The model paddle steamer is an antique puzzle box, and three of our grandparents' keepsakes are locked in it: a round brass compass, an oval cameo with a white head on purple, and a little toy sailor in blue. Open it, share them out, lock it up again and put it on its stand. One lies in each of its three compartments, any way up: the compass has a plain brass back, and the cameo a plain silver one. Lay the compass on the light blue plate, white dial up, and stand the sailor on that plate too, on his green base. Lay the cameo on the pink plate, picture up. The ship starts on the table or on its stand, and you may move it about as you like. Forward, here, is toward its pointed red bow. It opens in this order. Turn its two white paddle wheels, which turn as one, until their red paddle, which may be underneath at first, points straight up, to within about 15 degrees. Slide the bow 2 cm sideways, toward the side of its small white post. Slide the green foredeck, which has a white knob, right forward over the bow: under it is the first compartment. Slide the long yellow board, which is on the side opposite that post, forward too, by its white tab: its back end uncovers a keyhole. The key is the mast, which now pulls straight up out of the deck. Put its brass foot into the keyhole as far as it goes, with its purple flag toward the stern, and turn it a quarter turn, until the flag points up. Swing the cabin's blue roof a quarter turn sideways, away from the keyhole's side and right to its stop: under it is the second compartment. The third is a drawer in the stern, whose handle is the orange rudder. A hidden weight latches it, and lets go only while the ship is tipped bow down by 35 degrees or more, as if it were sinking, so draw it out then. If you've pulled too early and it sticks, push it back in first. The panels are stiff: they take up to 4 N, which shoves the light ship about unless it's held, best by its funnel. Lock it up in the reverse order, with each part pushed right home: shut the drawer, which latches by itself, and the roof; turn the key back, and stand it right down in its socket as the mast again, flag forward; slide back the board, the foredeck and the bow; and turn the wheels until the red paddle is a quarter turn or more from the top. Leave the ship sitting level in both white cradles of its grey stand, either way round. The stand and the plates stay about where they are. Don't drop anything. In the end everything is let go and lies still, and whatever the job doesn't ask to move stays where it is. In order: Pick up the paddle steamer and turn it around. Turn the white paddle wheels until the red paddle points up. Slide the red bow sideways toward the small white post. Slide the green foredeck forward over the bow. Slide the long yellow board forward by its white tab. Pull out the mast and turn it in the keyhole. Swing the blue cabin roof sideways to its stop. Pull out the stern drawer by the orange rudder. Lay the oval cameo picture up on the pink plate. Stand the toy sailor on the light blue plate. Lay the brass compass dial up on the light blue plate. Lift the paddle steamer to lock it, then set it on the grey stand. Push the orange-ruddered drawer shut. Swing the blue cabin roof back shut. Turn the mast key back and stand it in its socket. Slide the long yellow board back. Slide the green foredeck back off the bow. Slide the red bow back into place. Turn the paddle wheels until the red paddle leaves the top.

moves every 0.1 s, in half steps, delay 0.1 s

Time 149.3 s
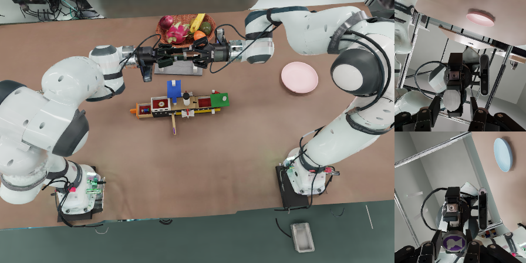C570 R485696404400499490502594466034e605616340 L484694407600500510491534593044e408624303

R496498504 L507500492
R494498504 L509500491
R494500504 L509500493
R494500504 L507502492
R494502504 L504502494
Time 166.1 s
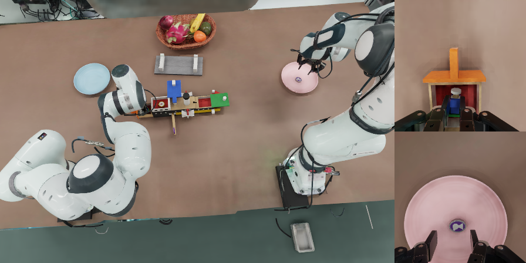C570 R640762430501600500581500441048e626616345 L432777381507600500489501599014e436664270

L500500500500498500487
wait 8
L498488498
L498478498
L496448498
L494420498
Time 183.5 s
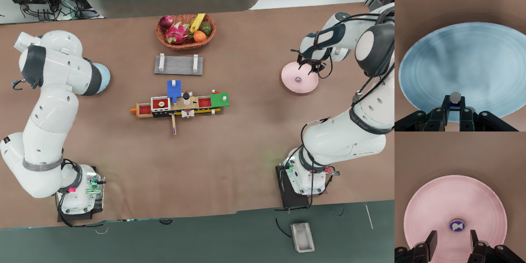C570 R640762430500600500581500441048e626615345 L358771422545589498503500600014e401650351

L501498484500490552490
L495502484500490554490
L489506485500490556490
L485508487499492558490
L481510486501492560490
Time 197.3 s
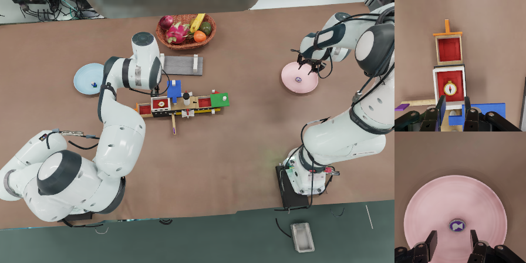C570 R640762430500600500581500441048e626615345 L453741386497600502494498600027e429649270

L508542479494488494500
L501536482494490494500
L499534484494490496500
L497532486494490496500
L495532486494490496500
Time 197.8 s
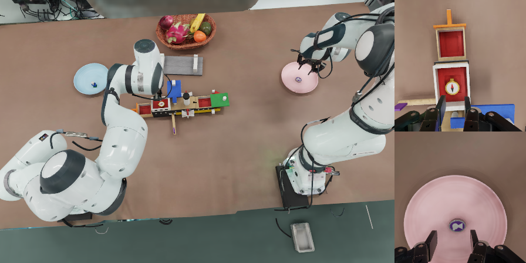C570 R640762430500600500581500441048e626615345 L454747385499600502493498600027e430650270

L495530486496490496500
L495528486496490496500
L495522486496492498500
L495518486496492498500
L495514488496492498500
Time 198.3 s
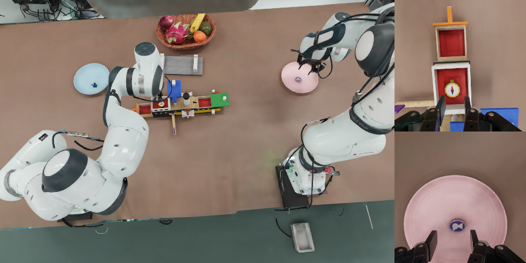C570 R640762430500600500581500441048e626615345 L454749385499600502493498600027e430650270

L495512488496492498500
L495512488496492498500
L495512488496492498500
L497510488494492498500
L499506488494494496500
L501500492496496496500
L500498496
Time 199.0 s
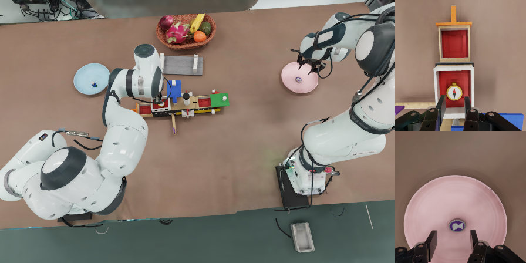C570 R640762430500600500581500441048e626615345 L454751384501600500489500599027e429649271

L500496498
hold
hold
L494502502
L494502502
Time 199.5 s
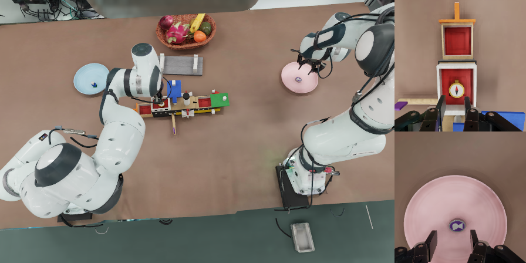C570 R640762430500600500581500441048e626615345 L454751383503600499489501599027e428646272

L494500504
L496500504
L498500504
hold
hold
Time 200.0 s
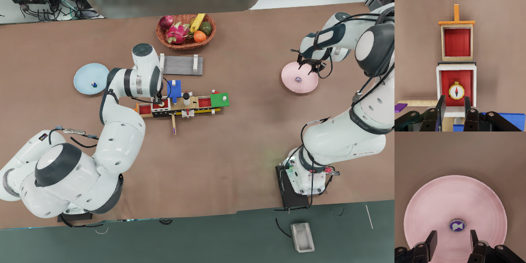C570 R640762430500600500581500441048e626615345 L454751383502600499489501599027e428647272

L500504502
L500508502
L500520502
L500530504
L500532506502500502500
L499528508
L499520508
L501512508
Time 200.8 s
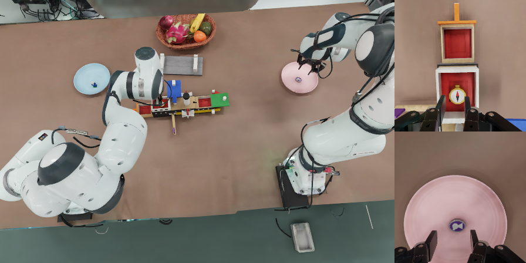C570 R640762430500600500581500441048e626615345 L453755383499600500490500599027e429647272

L505510508
L505512508
L505522508
L505528508
L507526509
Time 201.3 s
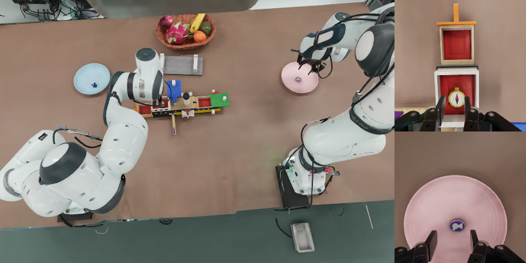C570 R640762430500600500581500441048e626615345 L453757383498600500490500599027e429648273

L507522509500498496506
L509516509500498496506
L511512509502500496506
L513510507
L513508507
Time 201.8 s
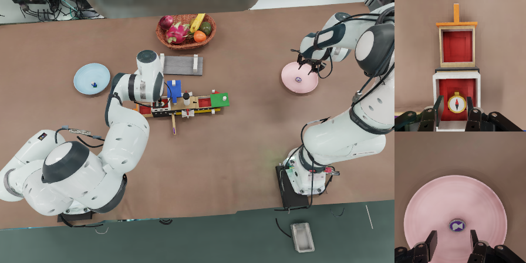C570 R640762430500600500581500441048e626615345 L452759382497600499490500599032e430649273

L514508505
L513508507500498494500
L513510507500498494500
L513514507500498494500
L511520507
L511522507
L512524505
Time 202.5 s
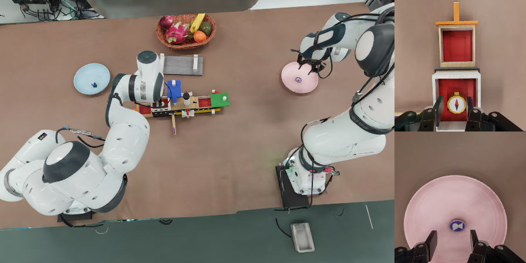C570 R640762430500600500581500441048e626615345 L453760383498600500489500599032e430649274

L512524505
L514520503
L514518501
L514514503
L514514503
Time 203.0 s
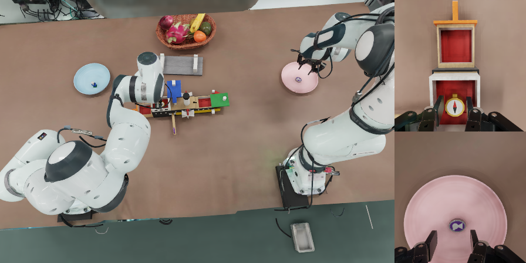C570 R640762430500600500581500441048e626615345 L452761383498600500489500599032e431650274

L514512503
L514512503
L512510503
L508506503
L506504502
L504502500
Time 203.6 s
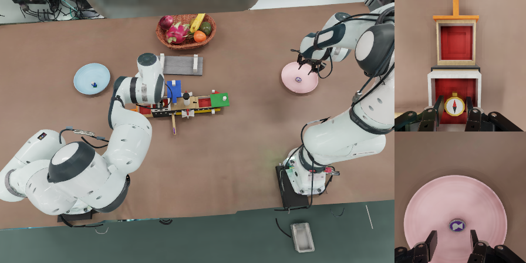C570 R640762430500600500581500441048e626615345 L453763383499600500487500599032e432651274

L504502500
L504500500
R500482500 L504500500500504498468
R500464500 L504500500500504498468
R498434500500500500526 L504500500500504498469
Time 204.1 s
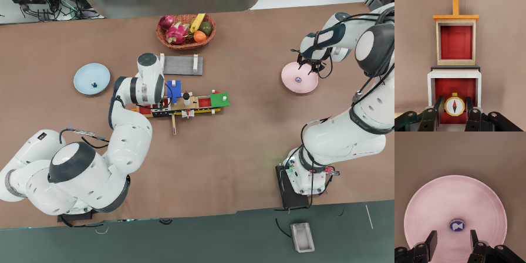C570 R640761430500600500581500441048e626615343 L454763383500600500488500599028e432652274

R496408498502498500526 L502500500500502500472
R494392496502498500526 L502500500500502500472
R500500500500500500513 L500500500500500500472
R500500500
R502526498
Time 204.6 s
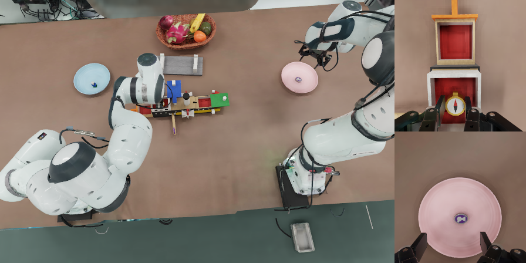C570 R639750431499600500581501441074e626612337 L454763383500600500489500599028e432652274

R502522500
R502516504
R504492504 L500502500
R504472502502498496500 L500504500
R484450497502490496500
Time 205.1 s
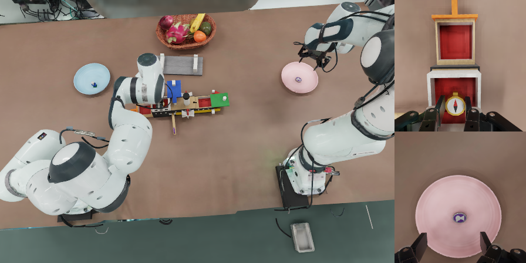C570 R639751430499600499581500441074e626612336 L454763383500600500489500599028e432652274

R467430489500482496500
R449416482498476496500
R432424475498470494500 L500494500
R424436472498466494500 L500486500
R422454470498464494500 L500480500
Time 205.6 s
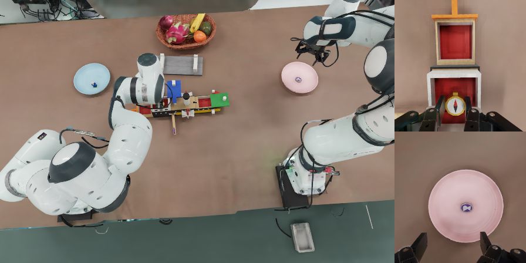C570 R629739429500600498588499452074e625610329 L454763383500600500489500599028e432652274

R420466466496462494500 L500456500
R421474464496460494500 L500434500
R425476464497462492500 L500416498
R427476464497462492500 L488400499
R430476466497462492500 L474392498498494504490
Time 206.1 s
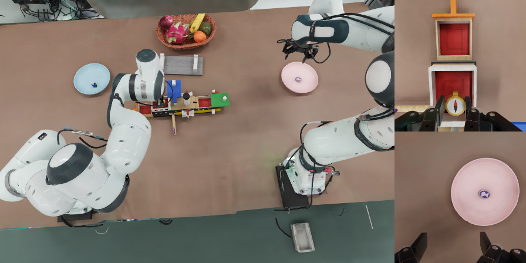C570 R612734424503600494596496474074e623609323 L456755385502600501490499599028e431650273

R430476468496462494500 L464388499498490504490
R452480478498472494500 L466412495496488504490
R451480480498472494500 L448432504496480502490
R445480482498470494500 L431448511494470502490
R435478479498466494500 L410452519494464502490
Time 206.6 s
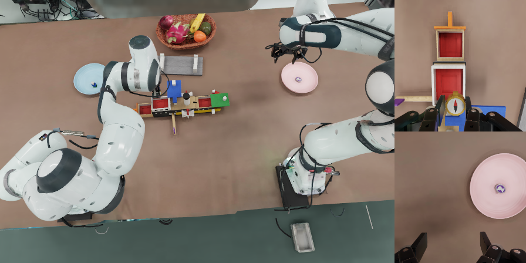C570 R599731419506600492600494493074e621609320 L452741388501600503484497599028e429648271

R425478478498462494500 L396460526492458501490
R422478478496462494500 L387468529492456501490
R421478480496462494500 L387476529492456501490
R423480480496462494500 L387480529492454501490
R423484484496460494500 L390484527492454501490
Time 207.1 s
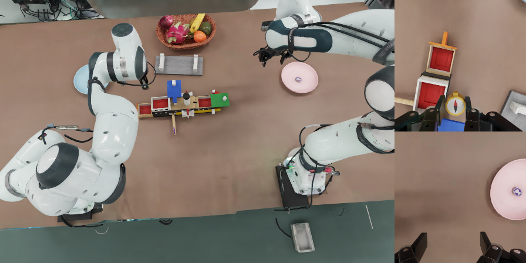C570 R583727413509599491598492516074e619609319 L436737397501600503462497592028e429647277

R423490484496462494500 L390484525492454501490
R421494486496462494500 L390488525492456501490
R419498490496462494500 L390490525492456501490
R418502492497460492500 L392492524492456501490
R416508493495460492500 L392494524492454501490
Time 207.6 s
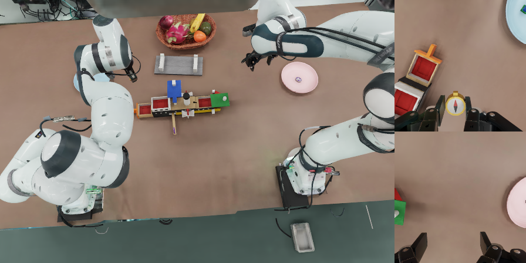C570 R568724408513599492592491539074e616609319 L419736406501600503441498581028e431647286

R414510495495460492500 L394496524492454501490
R414512495494462494500 L396498524492454501490
R414512497494462494500 L398502526492456501490
R414514495494462494500 L401506528492456499490
R414514495494462494500 L405508531494456500490
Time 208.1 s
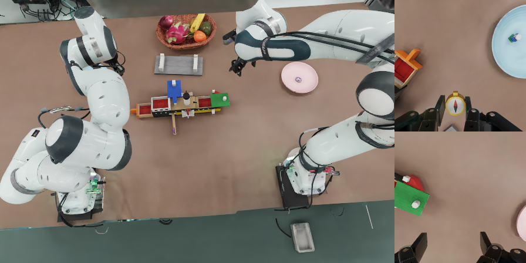C570 R552724403517598492580491560074e612610324 L402737413500600502423498564028e431647297

R412516495494462494500 L407510533494456500490
R410518495494462494500 L409512535494456500490
R410518497494462494500 L411514539496454500490
R434518503496472494500 L436508527496466498490
R434518503496472494500 L438510529498466498490
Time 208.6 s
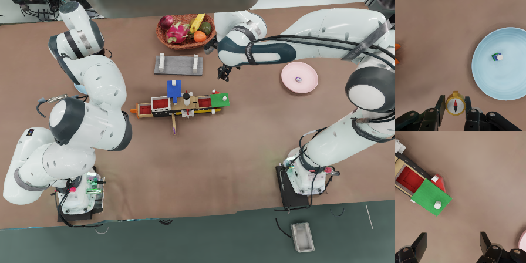C570 R537725398521597493564492576074e606613330 L385741421499600500410499544028e429648311

R432520503496470494500 L435512531500464498490
R422522500496466494500 L425516536500458500490
R436520501496474496500 L438512529500466500490
R430522500496472496500 L431516533500466502490
R428524500496470496500 L429520537500464502490
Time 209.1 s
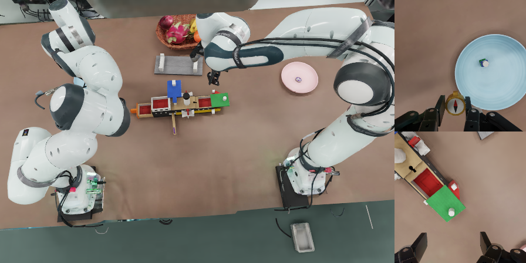C570 R526727395524597494551493586074e600616335 L374745426501600499404501528028e426650322

R420526498496466496500 L421524540500460502490
R432524501498474496500 L433518535502468502490
R430528498496474496500 L437532533502470504490
R428530500496472494500 L441544531502472504490
R420530498496468494500 L443556532502470504490
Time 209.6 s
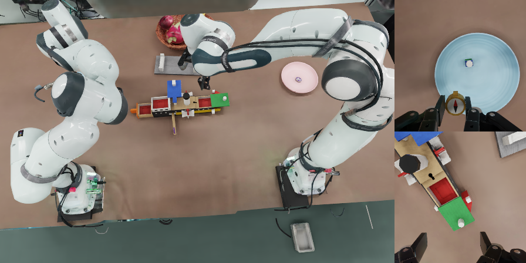C570 R514730392526596496535494593074e594620340 L364752432502600499401502511028e422654333

R428528500498472496500 L450546526502474504490
R420534498496470496500 L452540526502476504490
R416536495496466496500 L456534525502478504490
R410538495496464496500 L462530525504478504490
R408540493496466496500 L472516520504484504490
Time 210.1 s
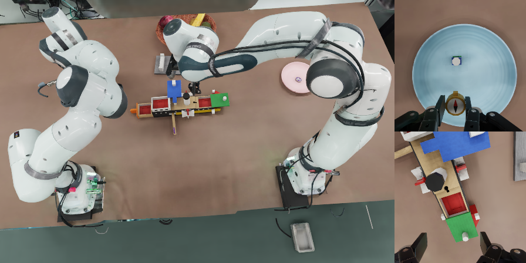C570 R502733389529596499516496599074e586626344 L356764435501600498400501500028e420660341

R414540495496470496500 L483500517504488504490
R426538498496474496500 L491486513504490502490
R436534503498478496500 L495478512504492502490
R447530506498480498500 L495476510504492502490
R457524509500484498500 L495478508504492502490
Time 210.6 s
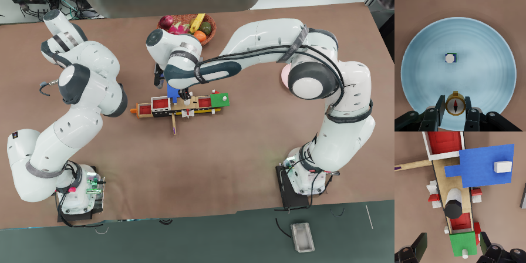C570 R490737386530595501500499600074e577633347 L354766436501600498400500498028e419662343

R465522509500488498500 L496478506502494502490
R469520508500490498500 L496482502
R471520508500490498500 L498486498
R471520508502490498500 L500492494
R471522506502490498500 L505494492
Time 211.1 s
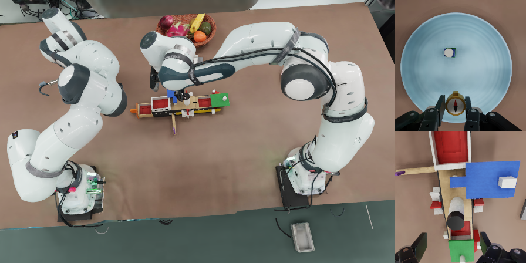C570 R486738385530595501495500600074e574637348 L353764438499600500400499494028e419662343

R473522506502490498500 L505496490
R477520506502492498500 L505496492
R483518509502494498500 L505498492
R487516511 L502498494
R489516511 L500500494
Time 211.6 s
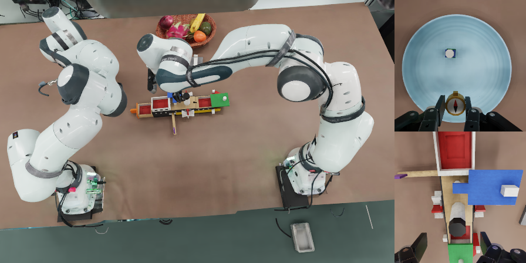C570 R484739385530595502492501600074e572639348 L354763438499600500400499495028e419661343

R491514511 L500502494
R491516511 L500504494
R491514507 L500504496
R492512503 L500504496
R494506502
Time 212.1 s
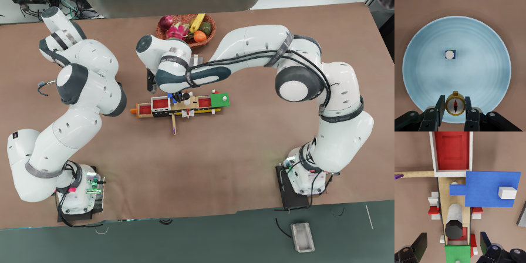C570 R483741386531595503490500600074e571640349 L353763437499600499400499495028e418661343

hold
R500496500
R502494500
R504496498
R504498498
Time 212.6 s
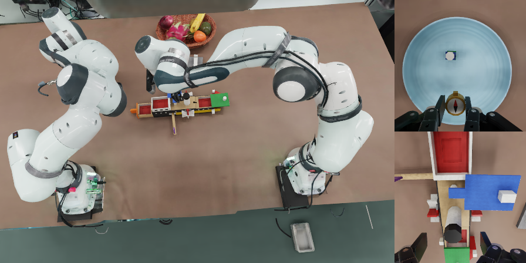C570 R482741386531595503490500600074e570641349 L354764437499600499400499495028e419661342

R504498498
R504498498
R504498498
R504498500
R504498500
R504498498
R504498498
R504498498
R504498500
R504498498
R504498498
R504498498
R504500498
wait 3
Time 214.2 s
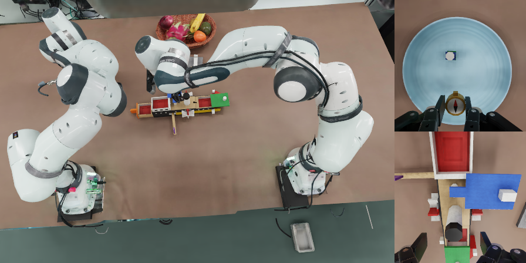C570 R482741386531595504490500599074e571641349 L354764437499600499400499495028e419661343

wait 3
R504514502 L500512502
R510526503 L500524502
R520554502 L498548504
R526576502 L493568508504500498490
R524568502 L491564509
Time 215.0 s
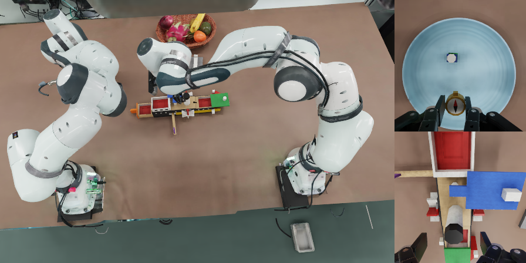C570 R485746386532595503490500599074e571641349 L355768436501600498400501495028e418662343

R522558502 L487556511
R516546501500504502500 L485544509
R506528500 L485538511504500506490
R500516502 L485540511504500506490
R494508502 L485538511502500506490
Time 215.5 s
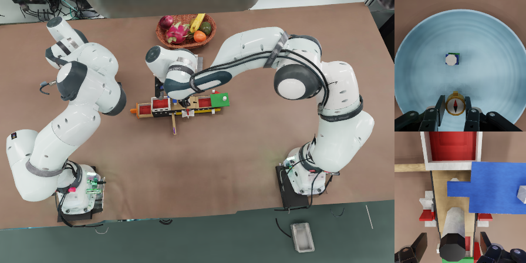C570 R489755386532595502490502599074e572641351 L355775436503600499400503495028e417663345

R492504501 L483534511502500506490
R492504499 L481526513502500506490
R496504500 L483520517504500506490
R498504500 L485516517504502506490
L485514517504502506490
